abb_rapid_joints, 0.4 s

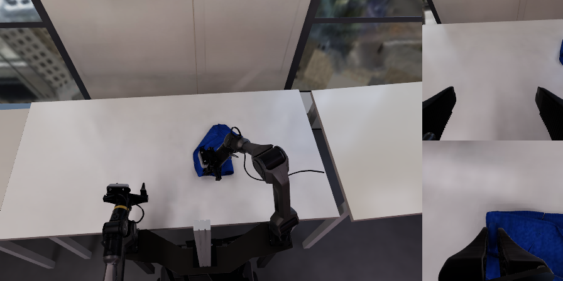R joints 31 113 -65 46 51 -102, 268 -18 54, -15 51 -85, 98 18 -7, 9. L joints 1 4 -1 -9 27 8, 174 282 143, 90 -3 -44, -3 -100 -1, 100. Camera -320 -13 1200, 55 -3 -84, -5 -100 0
T_ROB_R: MoveAbsJ [30.7,112.5,-65.0,45.6,50.8,-101.7], vmax, fine, tool0;
T_ROB_R: g_MoveTo 9.0;
T_ROB_L: MoveAbsJ [1.4,4.1,-0.9,-8.7,26.7,8.5], vmax, fine, tool0;
T_ROB_L: g_MoveTo 99.6;

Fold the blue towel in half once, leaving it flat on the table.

T_ROB_R: MoveAbsJ [21.4,107.2,-67.6,58.9,58.6,-101.3], vmax, fine, tool0;
T_ROB_R: g_MoveTo 0.0;
